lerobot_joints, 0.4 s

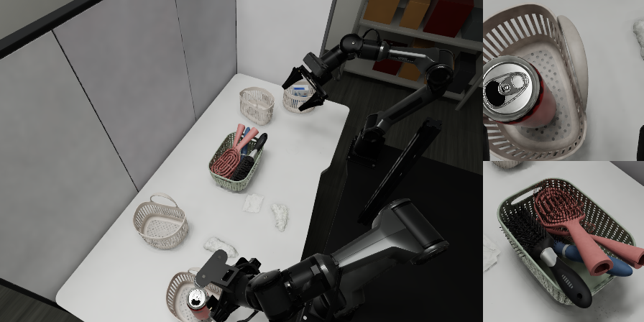R joints 3 64 -55 49 49 -74, 282 -187 290, 58 58 -56, 75 -65 11, 100. L joints 47 68 -48 -33 57 72, 248 414 212, 54 -7 -84, -22 -98 -5, 74. Camera 137 558 897, 25 -56 -79, -91 -41 0
{"right_j1.pos": 2.8, "right_j2.pos": 63.5, "right_j3.pos": -54.5, "right_j4.pos": 48.8, "right_j5.pos": 49.3, "right_j6.pos": -73.6, "right_grip.pos": 100, "left_j1.pos": 46.9, "left_j2.pos": 68.4, "left_j3.pos": -47.6, "left_j4.pos": -32.8, "left_j5.pos": 57.0, "left_j6.pos": 72.2, "left_grip.pos": 74}

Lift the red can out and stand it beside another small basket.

{"right_j1.pos": 3.1, "right_j2.pos": 64.6, "right_j3.pos": -55.3, "right_j4.pos": 49.3, "right_j5.pos": 48.8, "right_j6.pos": -74.1, "right_grip.pos": 100, "left_j1.pos": 48.8, "left_j2.pos": 76.4, "left_j3.pos": -50.7, "left_j4.pos": -35.0, "left_j5.pos": 54.2, "left_j6.pos": 74.3, "left_grip.pos": 73}
